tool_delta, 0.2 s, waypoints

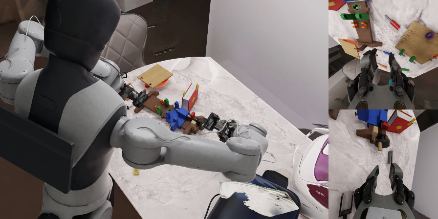R 236 1286 1123, -34 61 72, 53 -50 68, 31. L -151 1276 1260, 32 91 25, -56 39 -73, 30. Camera 1398, 0 72 69, 100 0 0

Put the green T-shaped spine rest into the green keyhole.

R500500500500500500501 L472507493493497495501
